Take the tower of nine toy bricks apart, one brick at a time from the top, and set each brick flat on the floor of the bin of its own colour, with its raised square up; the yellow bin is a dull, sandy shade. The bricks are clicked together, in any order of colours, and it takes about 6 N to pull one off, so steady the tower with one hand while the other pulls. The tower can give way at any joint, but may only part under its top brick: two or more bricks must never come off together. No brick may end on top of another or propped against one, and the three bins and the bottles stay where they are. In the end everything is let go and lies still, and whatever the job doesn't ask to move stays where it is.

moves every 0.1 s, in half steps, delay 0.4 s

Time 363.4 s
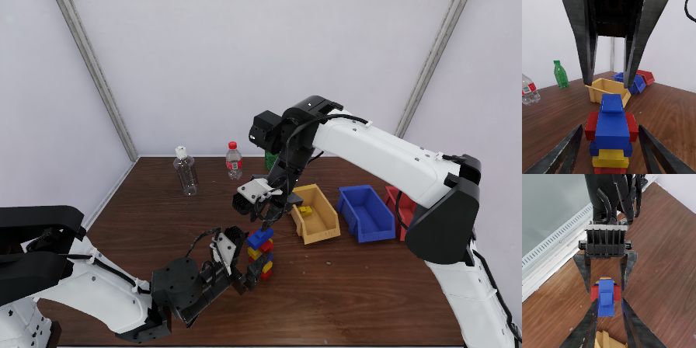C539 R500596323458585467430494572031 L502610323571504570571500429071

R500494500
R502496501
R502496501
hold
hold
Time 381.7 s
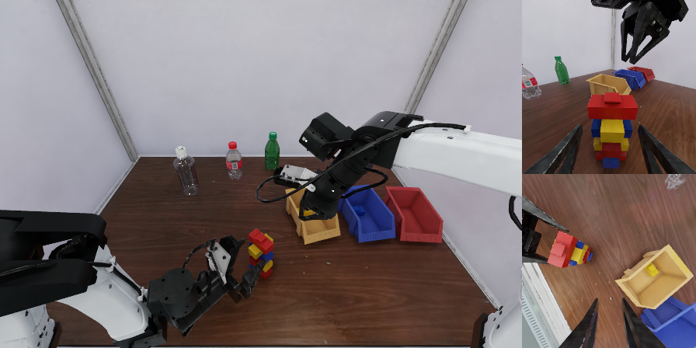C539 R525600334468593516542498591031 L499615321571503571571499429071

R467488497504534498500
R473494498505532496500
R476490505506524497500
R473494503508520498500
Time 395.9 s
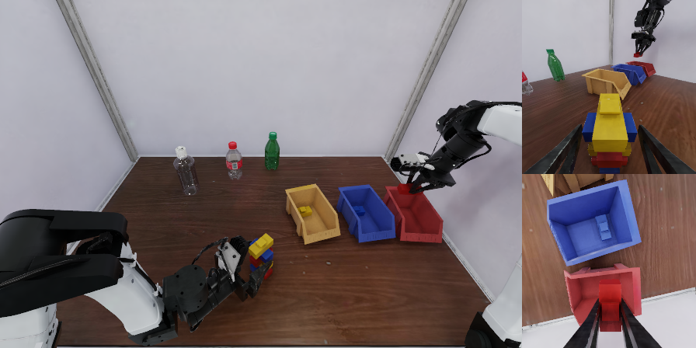C539 R612611368475596513514491599025 L503621323572507569569500428071

R502514508496492507490
R506512510496492507490
R510514511496492507490
R508514510496492507490
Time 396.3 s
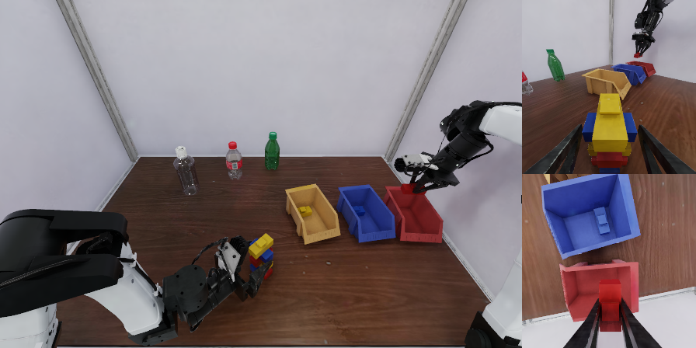C539 R615612369475596512511491599025 L503621323572507569569500428071

R500512507495492509490
R495510504495494509490
R491508504495494509490
R490510501495496509490
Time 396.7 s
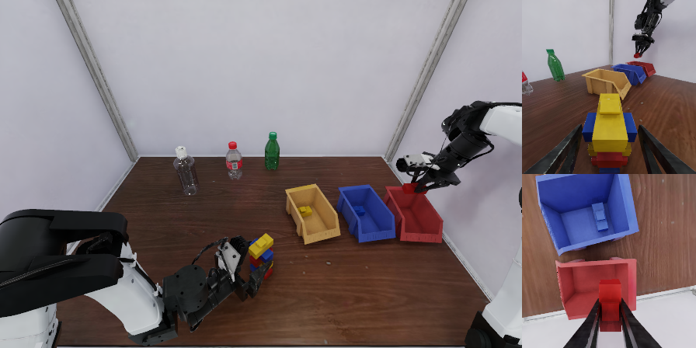C539 R617612370475596512510490599025 L503621323572507569569500428071

R491510504496496507490
R492508502496496507490
R495506501
R496500500
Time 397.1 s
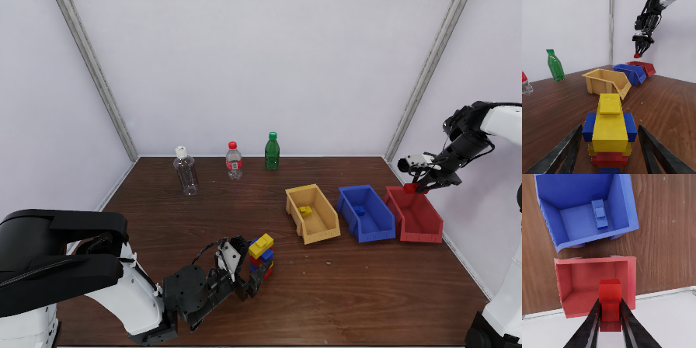C539 R618613371475596512509490599025 L503621323572507569569500428071

hold
hold
hold
hold
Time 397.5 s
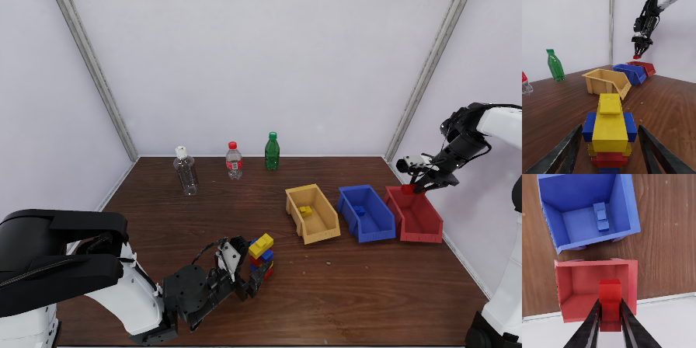C539 R617614371472596509507492599025 L503621323572507569569500428071

R497516501501500498509
R495534501
R493562500
R490584497497498501500
R495564501
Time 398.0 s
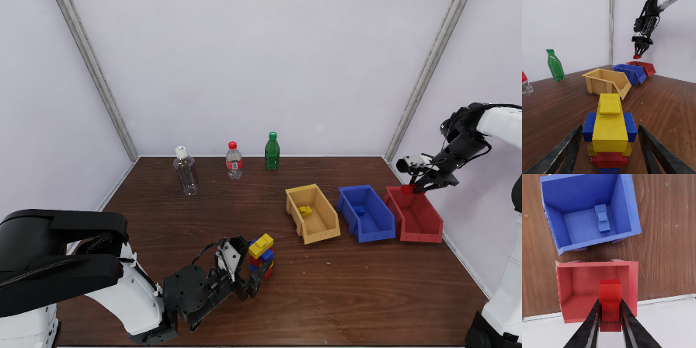C539 R617614371471595509507493600025 L503621323572507569569500428071

R496556507
R495558509
R495552501
R493548500
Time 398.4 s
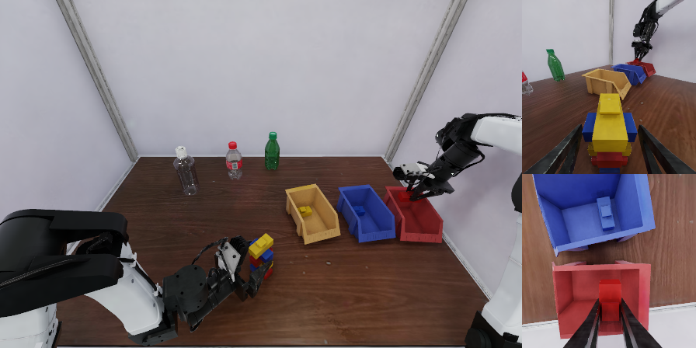C539 R616621369471595507507495600026 L503621323572507569569500428071

R495544501
R494546499
R493550496
R491548495
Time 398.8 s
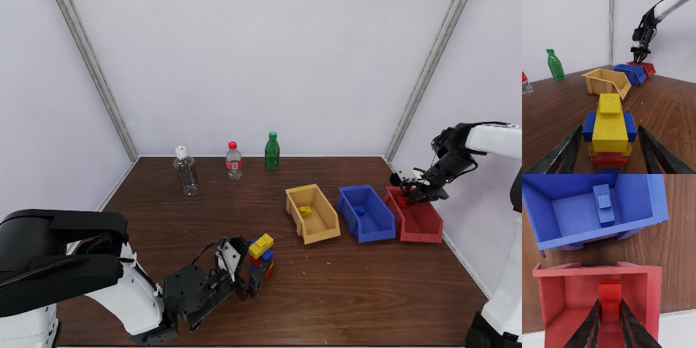C539 R617627370471595508507494600026 L503621323572507569569500428071

R493538496
R493534496
R493534496
R491538495
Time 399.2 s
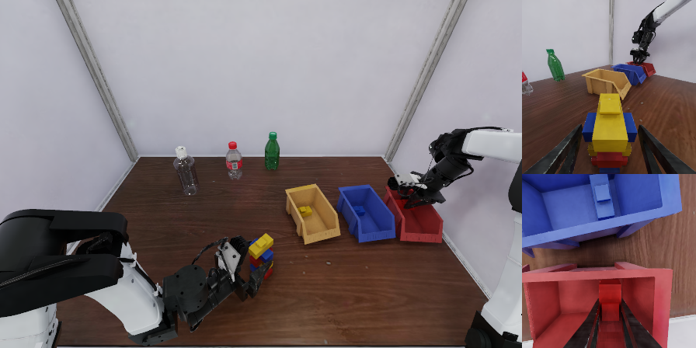C539 R617631371471595508507493600026 L503621323572507569569500428071

R492540493
R492536493
R491530492
R491524492
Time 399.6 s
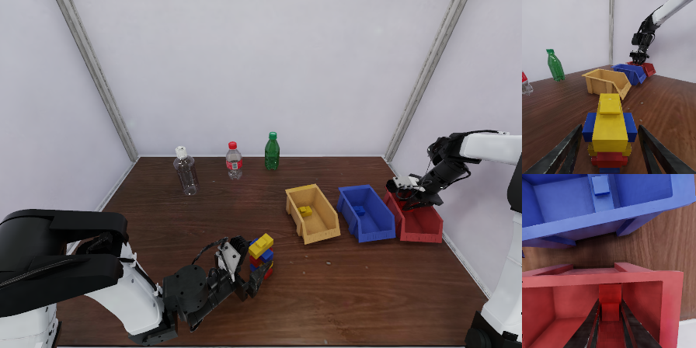C539 R617634371471595509507492599026 L503621323572507569569500428071

R491522492
R492520490
R490520489
R492518490
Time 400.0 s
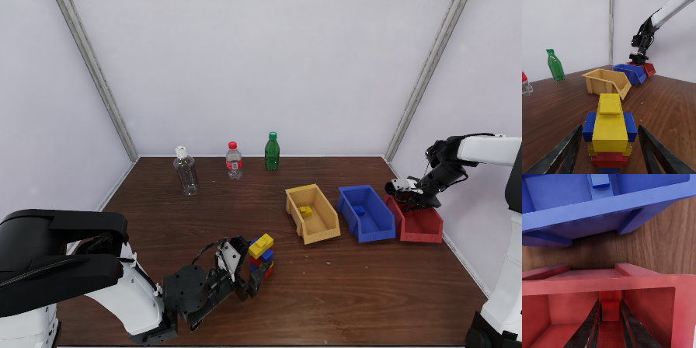C539 R617636371471595509507492599026 L503621323572507569569500428071

R493512496
R496504500
hold
hold
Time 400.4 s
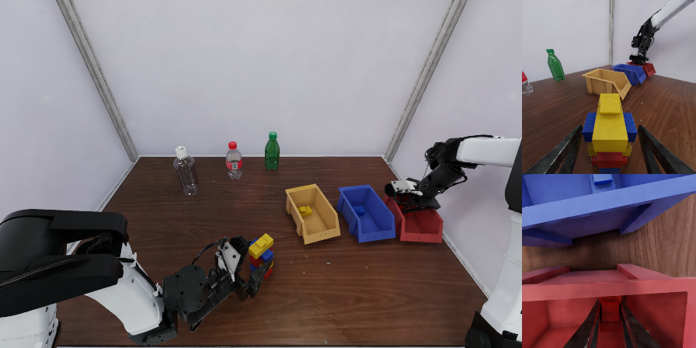C539 R617638371471595508507493600026 L503621323572507569569500428071

hold
hold
R498498499500502500514
R500498500501502498505
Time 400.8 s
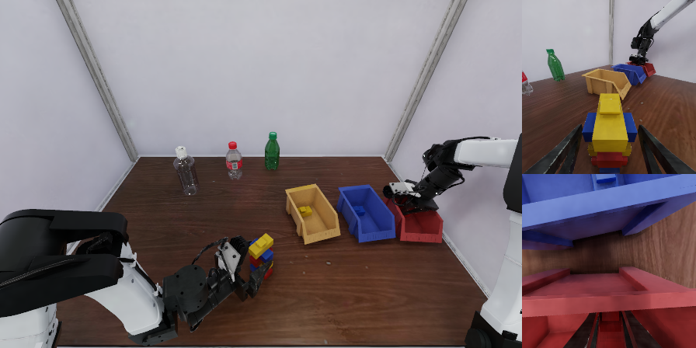C539 R616639370471595508506494600026 L503621323572507569569500428071

R501488503504502498500
R502476508508502498495
R504450514514502496500
R506426517522502494500
R504400505519502495500
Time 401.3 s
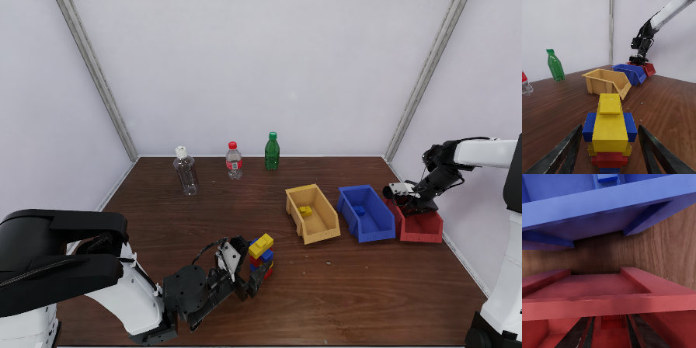C539 R616639370471595507506494600033 L503621323572507569569500428071

R503380490519502495500
R495376474511500497500
R488378461505498499500
R475392460502496501500
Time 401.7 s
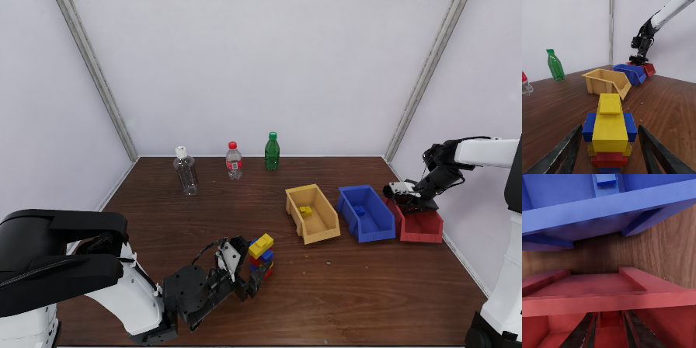C539 R616637371472595510506491599031 L503621323572507569569500428071

R462406462502492501500
R441424463501488503500
R426438463501484503500
R419448464500484504500
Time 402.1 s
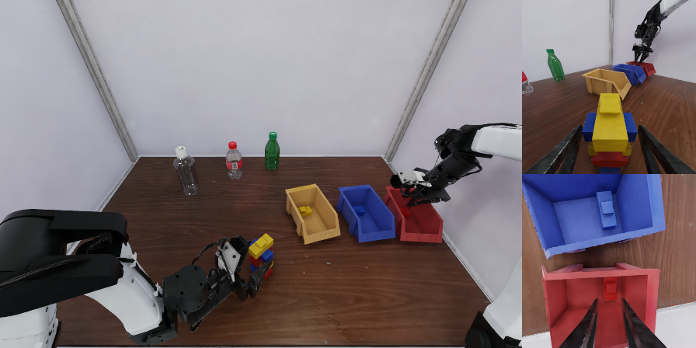C539 R615623368473595514506487599031 L503621323572507569569500428071

R416456462500484504500
R415464459497486505500
R414470456494486506500
R416470457494486506500
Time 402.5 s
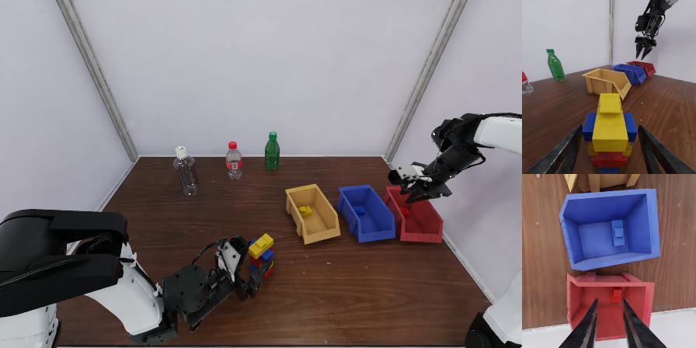C539 R606615363471595511498488599031 L503621323572507569569500428071

R416470457494486506500
R416470457496486507500
R416468457496486507500
R417470456496488507500
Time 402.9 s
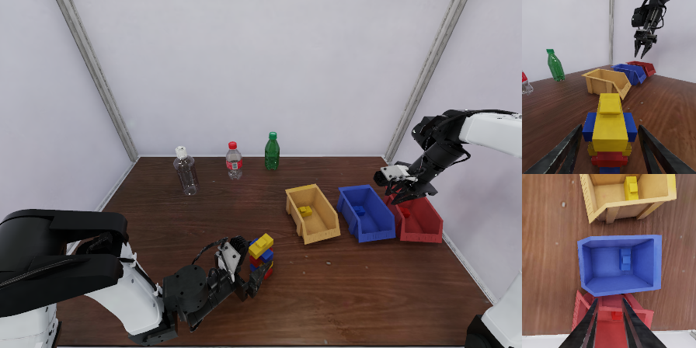C539 R592612358468595506487490599031 L503621323572507569569500428071

R418470458496488507500
R418468458496488507500
R417468460496488507500
R417464463496488507500
